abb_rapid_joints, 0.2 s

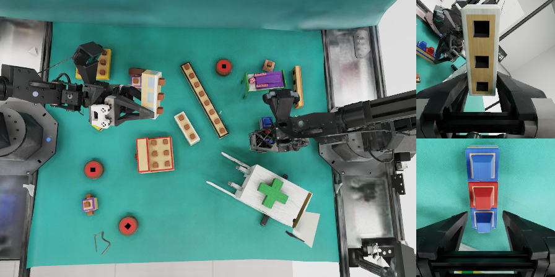R joints 4 -4 53 0 41 90, -15 -232 30, 0 0 -100, 7 -100 0, 47. L joints 19 -9 62 34 -61 -72, 25 84 235, -18 -98 5, -60 15 79, 31. Camera -145 -12 826, 18 -5 -98, 0 -100 5
T_ROB_R: MoveAbsJ [3.5,-3.7,52.8,0.2,40.9,89.7], vmax, fine, tool0;
T_ROB_R: g_MoveTo 46.6;
T_ROB_L: MoveAbsJ [19.1,-9.2,62.0,34.2,-61.4,-72.1], vmax, fine, tool0;
T_ROB_L: g_MoveTo 31.0;

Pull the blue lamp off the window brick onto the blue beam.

T_ROB_R: MoveAbsJ [3.5,-4.4,52.1,0.2,41.9,89.6], vmax, fine, tool0;
T_ROB_R: g_MoveTo 47.3;
T_ROB_L: MoveAbsJ [20.6,0.3,56.5,34.3,-68.6,-74.2], vmax, fine, tool0;
T_ROB_L: g_MoveTo 0.0;
